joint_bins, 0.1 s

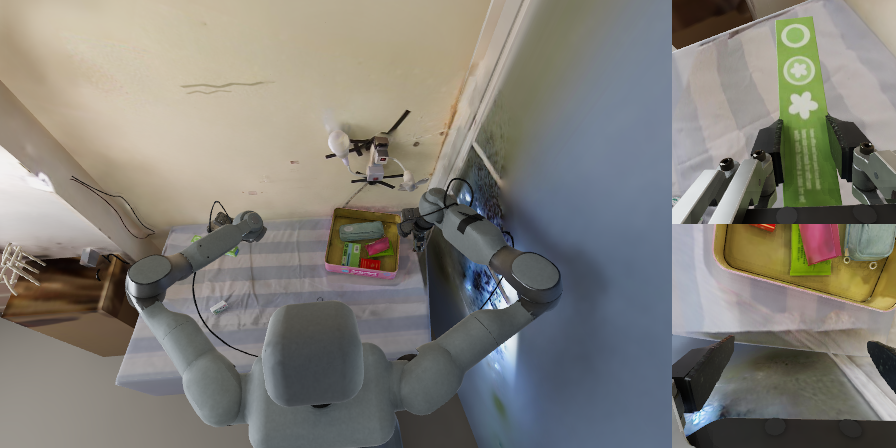R joints 58 32 -103 90 24 -21 -60, 532 -352 193, 21 1 -98, 98 3 21, 100. L joints -32 -52 86 -80 -151 -25 -84, 590 399 145, 20 60 -78, 92 -39 -7, 28. Camera -108 -35 1357, 53 -3 -85, -8 -100 -1

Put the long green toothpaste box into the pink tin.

128 128 128 128 128 128 128 255 128 127 126 128 125 138 130 0
